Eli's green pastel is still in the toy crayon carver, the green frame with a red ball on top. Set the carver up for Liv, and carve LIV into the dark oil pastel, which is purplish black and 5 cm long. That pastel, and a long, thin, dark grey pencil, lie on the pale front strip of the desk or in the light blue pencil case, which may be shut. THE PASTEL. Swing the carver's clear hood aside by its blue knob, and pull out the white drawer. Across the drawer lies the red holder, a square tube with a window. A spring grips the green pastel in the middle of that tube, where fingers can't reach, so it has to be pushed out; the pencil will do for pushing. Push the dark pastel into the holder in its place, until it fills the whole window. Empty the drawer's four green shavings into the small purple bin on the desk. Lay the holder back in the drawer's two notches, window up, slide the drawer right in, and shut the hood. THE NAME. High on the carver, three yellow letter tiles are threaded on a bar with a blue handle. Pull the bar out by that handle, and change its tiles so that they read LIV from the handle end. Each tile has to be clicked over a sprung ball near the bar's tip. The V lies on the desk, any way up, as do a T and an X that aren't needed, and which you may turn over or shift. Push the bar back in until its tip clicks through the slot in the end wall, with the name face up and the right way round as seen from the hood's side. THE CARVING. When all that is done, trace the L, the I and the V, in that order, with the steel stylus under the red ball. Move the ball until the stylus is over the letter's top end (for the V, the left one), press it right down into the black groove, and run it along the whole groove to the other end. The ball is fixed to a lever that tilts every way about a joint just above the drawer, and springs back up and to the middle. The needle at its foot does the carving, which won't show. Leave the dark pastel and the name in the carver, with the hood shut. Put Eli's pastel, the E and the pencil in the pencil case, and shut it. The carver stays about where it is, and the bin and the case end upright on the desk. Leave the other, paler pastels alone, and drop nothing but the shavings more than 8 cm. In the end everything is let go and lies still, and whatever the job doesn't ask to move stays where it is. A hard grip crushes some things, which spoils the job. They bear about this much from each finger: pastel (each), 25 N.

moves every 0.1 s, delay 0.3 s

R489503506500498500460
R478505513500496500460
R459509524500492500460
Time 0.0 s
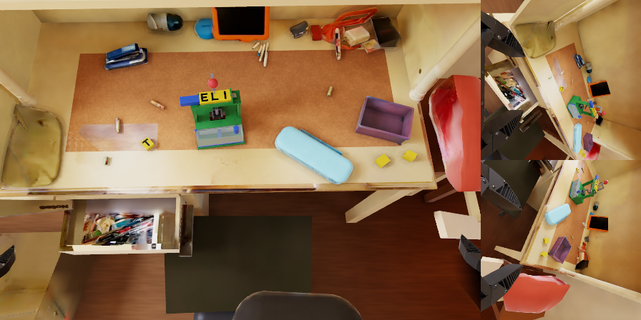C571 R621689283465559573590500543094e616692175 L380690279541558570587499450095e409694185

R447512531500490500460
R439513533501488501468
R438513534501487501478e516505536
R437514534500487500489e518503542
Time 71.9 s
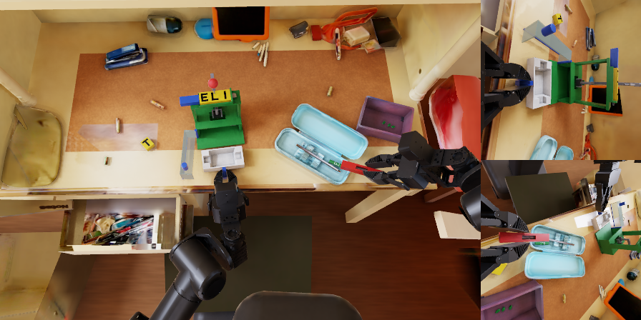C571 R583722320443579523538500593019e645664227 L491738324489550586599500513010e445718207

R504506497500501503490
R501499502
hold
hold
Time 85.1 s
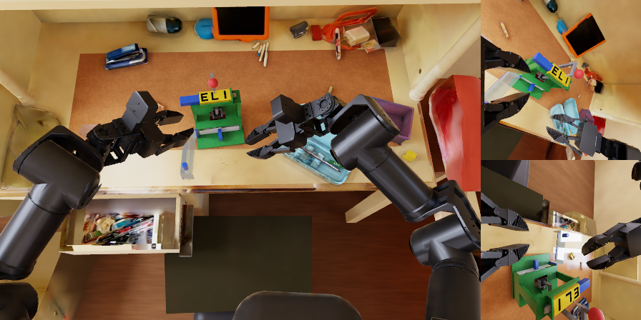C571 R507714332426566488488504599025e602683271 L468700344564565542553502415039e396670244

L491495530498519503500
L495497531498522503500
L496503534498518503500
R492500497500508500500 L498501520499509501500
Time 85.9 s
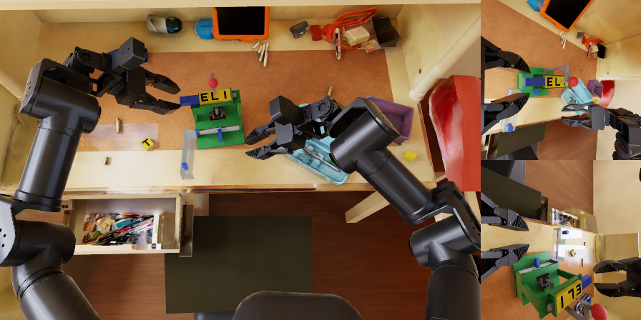C571 R504715332425567497499504600025e599687269 L463698359571569509513500401039e412663268

R458496478503531505500
R458496479502531505500
R460498479502529505500
R475499485500517503500
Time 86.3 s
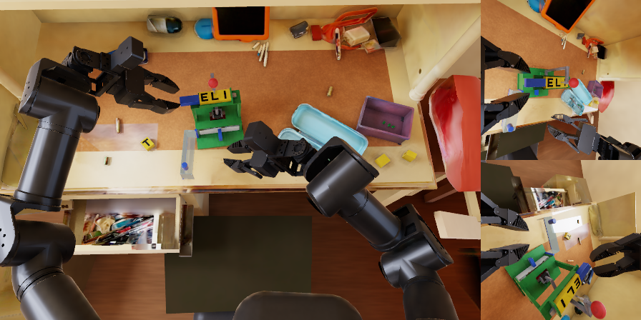C571 R492716327429565529538499593025e588700261 L463698359571569509513500401039e412663268

R477500494501525502500e490499501
R467502492502533503500
R467506492501534502500
R471511491498533502500e492488519
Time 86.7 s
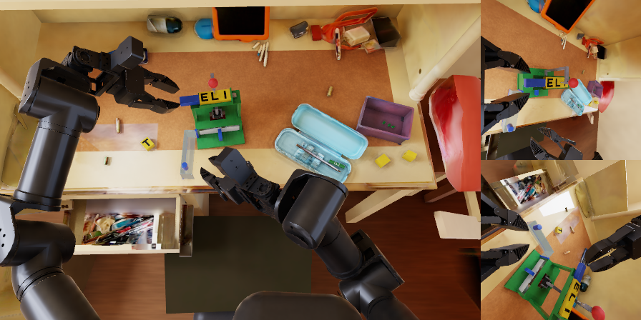C571 R479715322440559553565499576025e569709250 L463698359571569509513500401039e412663268

R484514492496524500500e495489517
R496515494496514497500e498493511
R500508499499504498500
hold
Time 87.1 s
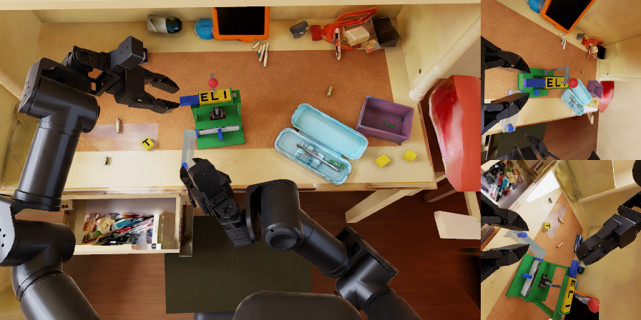C571 R469714320453555569583501555025e567708252 L463698359571569509513500401039e412663268

hold
hold
hold
R497505506
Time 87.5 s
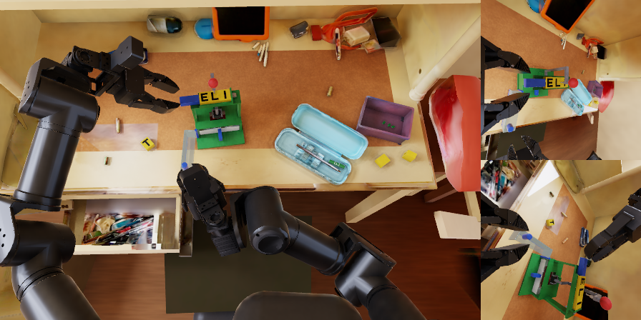C571 R469717319460558571587501549025e566706255 L463698359571569509513500401039e412663268

R494511511
R493515513e504491514
R492514513e504489516
R495513513
R495511511
R505506506500497499500
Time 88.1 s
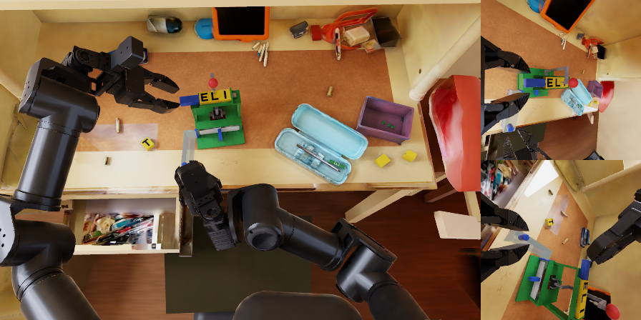C571 R466721323460557571588501548025e567705257 L463698359571569509513500401039e412663268

R515501502501494500500e529490514
R530499503501489500500e549486516
R538498505501485499500
R541497511501485499500
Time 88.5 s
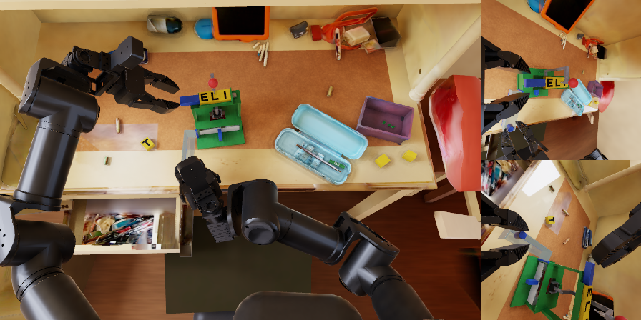C571 R467725326457558569585501552025e573701261 L463698359571569509513500401039e412663268

R539496516502484500500
R537496523502484500500
R536496527501484499500
R530497532501484499500
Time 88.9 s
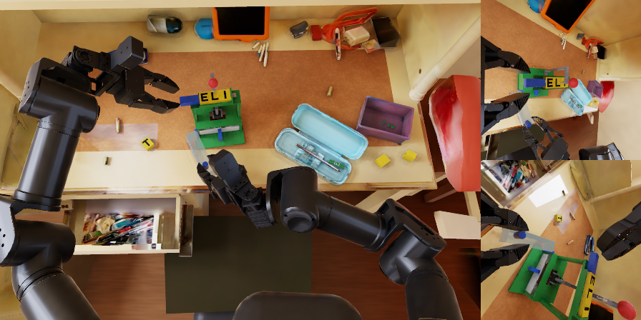C571 R480726328443558559573501569025e591695265 L463698359571569509513500401039e412663268

R527498537501485499500e514478509
R520500538501486499500e502483511
R515500538500486500500
R509499532500489500500
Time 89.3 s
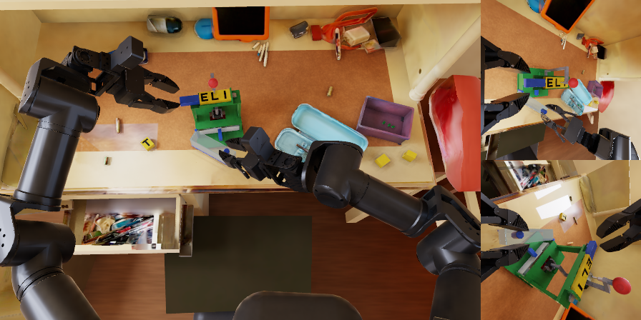C571 R492725338430557543553501585025e604684269 L463698359571569509513500401039e412663268

R505500525501493499500
R501500513501496500500
R500500505
R500500502
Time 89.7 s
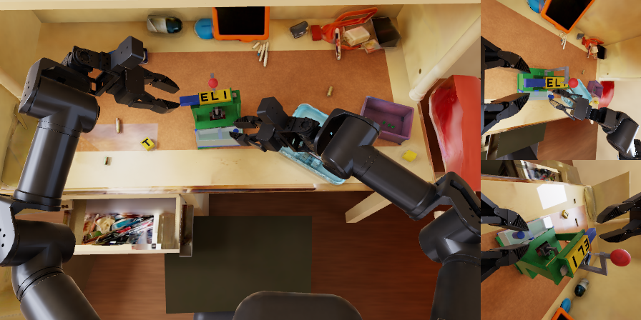C571 R497725351424557529536500593025e603678274 L463698359571569509513500401039e412663268

R500500502
R500500502
hold
hold
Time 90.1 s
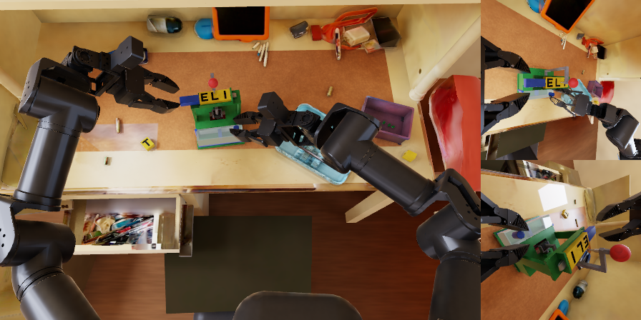C571 R497725353423557527534500594026e602677275 L463698359571569509513500401039e412663268

hold
R500499499 L505503501
R499499496500501500500 L511506502
R506491493 L514508501
R513483491 L513510500
R516479492 L507507500
R514478492 L503504499
R508487494 L500503499499499500461
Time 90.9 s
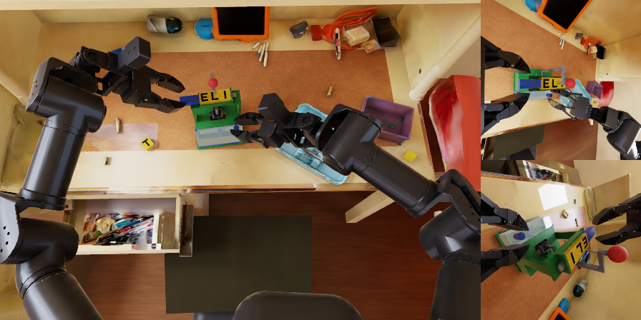C571 R499723352423557529535500594026e604676274 L467699360572569510512501401039e413664269

R502495497 L499503500499499500461
R499500496 L499502500499499500470
R499500496 L499502500499500500481
R499500497 L500502500500500500481
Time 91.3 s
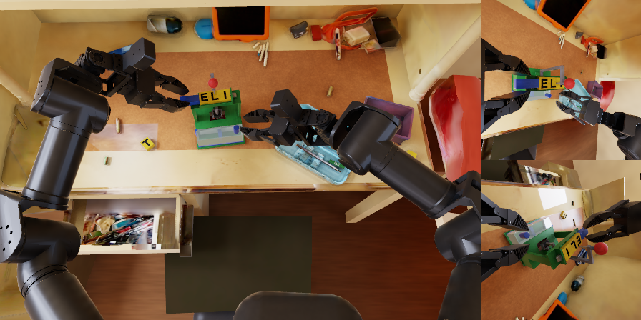C571 R504717350423557529535499594026e609674273 L468700360571569509513500401025e414664269

R499501498 L499502500500500500481
L500502499
L500501500
L500501500
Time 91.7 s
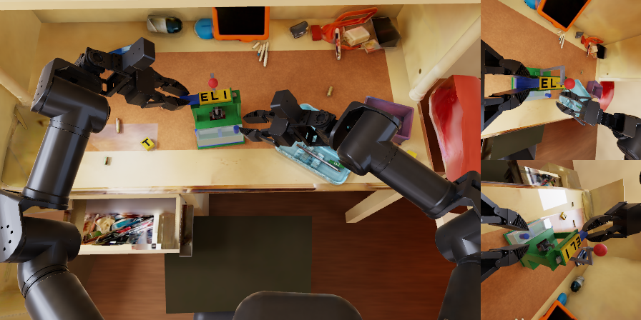C571 R503717350423557529535500594026e609674273 L468700360572569509513500401020e414664269

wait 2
L495501499
L490501498
L483500498
L479500498
L476499497
L474497497
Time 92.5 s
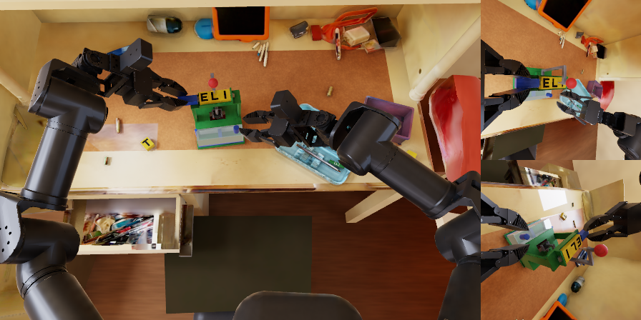C571 R503717350423557528535500594026e609674273 L466700360572569509512500401020e413664269

L482492498
L490487500
L497488501
L499492501
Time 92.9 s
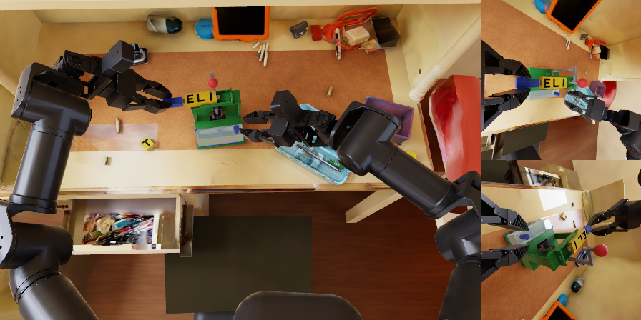C571 R503717350423557528535500594026e609674273 L457700358571569509513499401020e411663267

L500495500
L500495500
L501495500
L501495500
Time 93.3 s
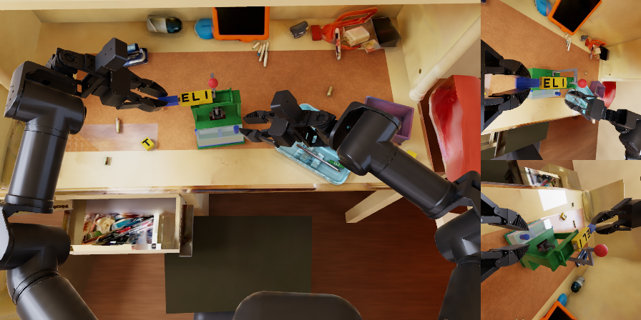C571 R503717350423557528535500594026e609674273 L455698358571569509513499401020e410662267

L500496500
L500498500
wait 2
L502498489
L503498478
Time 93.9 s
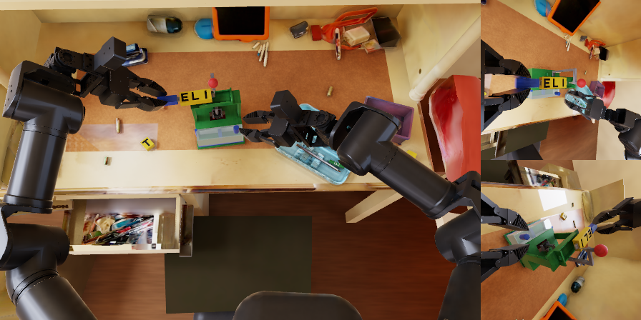C571 R503717350423557528535500594026e609674273 L455697358571569509513500401020e409662266

L504502469
L507505465
L512517470
L516529478499502501490
L523544476499503500490
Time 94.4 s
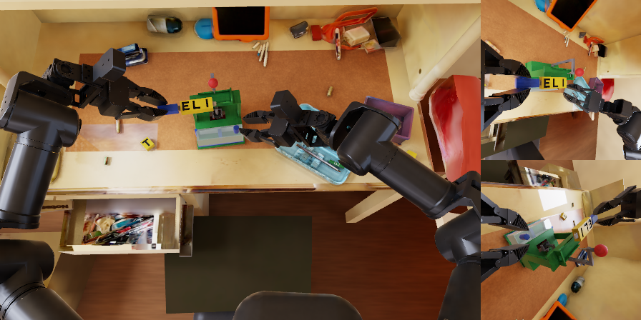C571 R503717350423557528535500594026e609674273 L456696350572569510513500401020e403663259

L527551472499503500490
L529556468498504500490e501527484
L530555469499504500490e504529486
R501500488499498497520 L528550474499503499490
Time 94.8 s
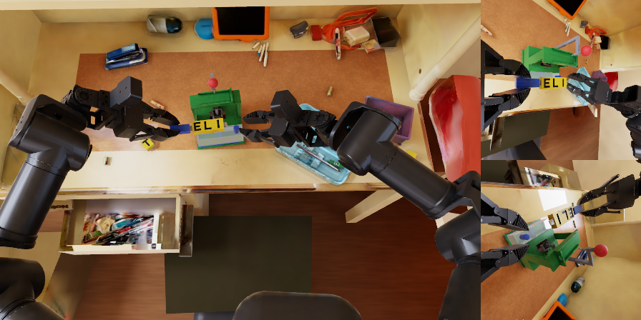C571 R503717350423557528535500594026e609674273 L464707341572569509511501401020e400667252

R501501477499495494520 L524546478499503500490
R494506465499488488516 L514540488
R487514457498482482507 L506535493
R474524463498479480500 L500525498
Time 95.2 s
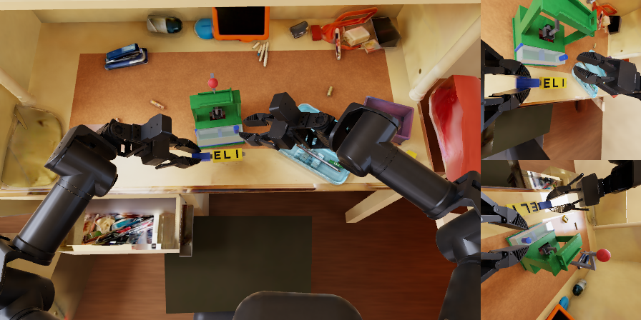C571 R503717346424559526533500595035e609673273 L475727330572569505506501400020e401677247

R467533473498479480500e450491527 L499517498
R474531488498485484500e453495521 L500509499
R482523498498490489500 L500505499
R494511506500496495500 L500503499
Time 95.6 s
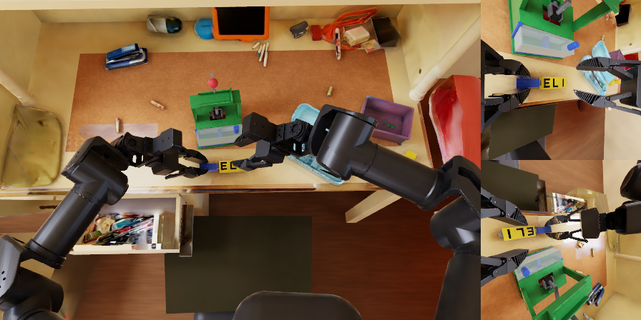C571 R494727329439579503503498600046e601667280 L478738328572569504505500400020e403681246

R499503504 L500503500
R502500503 L500503499
R502500503 L500502499
R502500503
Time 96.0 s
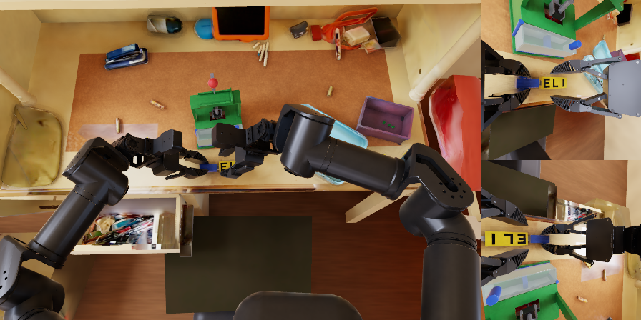C571 R489733328447585496494500600046e589666284 L478739328572569504505500400020e403681246

R502500503
R501500502
hold
hold
hold
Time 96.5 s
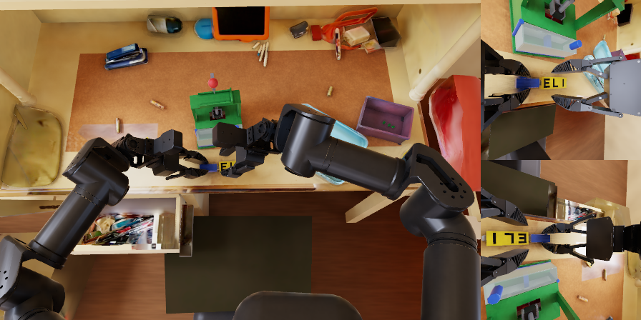C571 R490733328447585497494500600046e589666284 L478739328572569504505500400020e403681246

R498508501
R496516501
R492520498
R490519497
R493511498499500500460
R497504498499500500460
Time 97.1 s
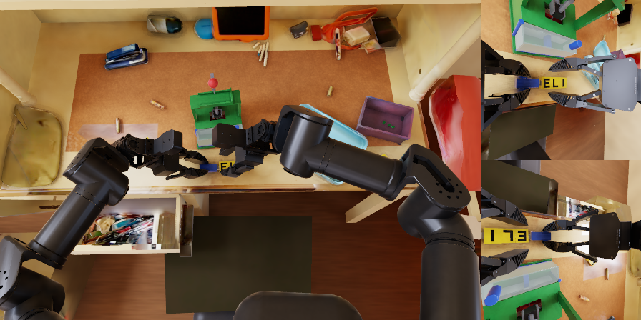C571 R489736329447585498495499600046e588667284 L478739328572569504505500400020e403681246

R498500499500500500463
R498500499500500500472
R498500499500500500472
R499500500500500500472
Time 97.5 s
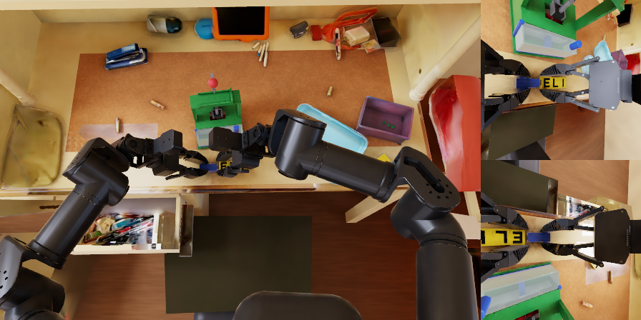C571 R487740329447585497495500600029e586669284 L478739328572569504505501400020e403681246

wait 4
L495500499
L490499499
L479499499
L472499500
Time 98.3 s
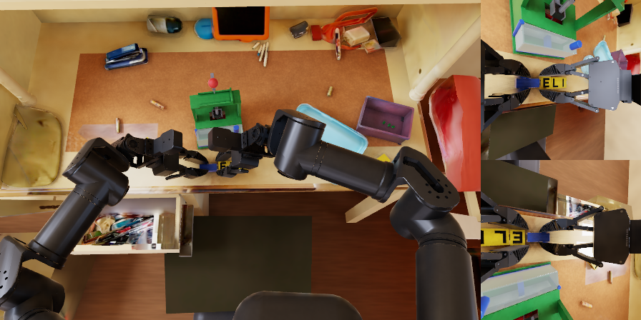C571 R487740329447585497495500600029e585669284 L477739328572569504505501400020e403681246

L469499500
L469499500
L468499500
L468499500
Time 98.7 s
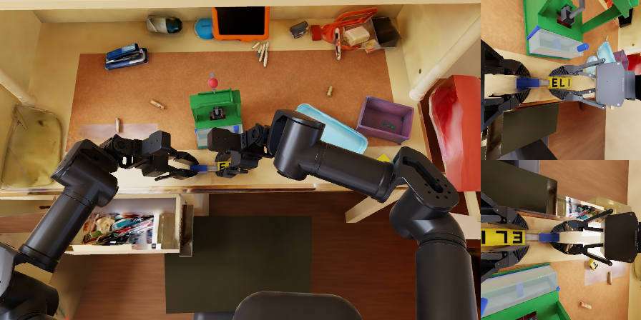C571 R486740328447585497494501600029e585669284 L469739328572569504505500400020e401680244

L472499500
L475499500e499502495
L486499500e501504497
R498500498 L495499502
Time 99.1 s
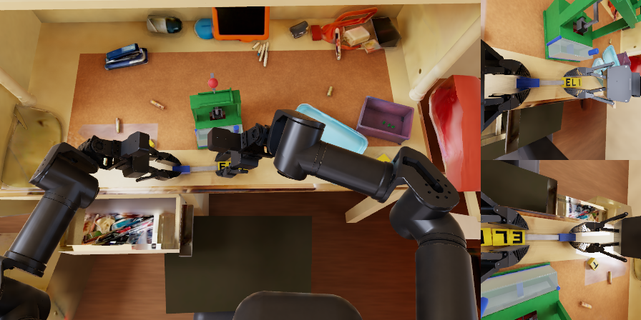C571 R487740329447585497495500600029e585669284 L457740327572569504505500400020e398678242

R498500498 L500499502
R498500498 L500499502
R499500498 L500499502
R499500498 L500499502
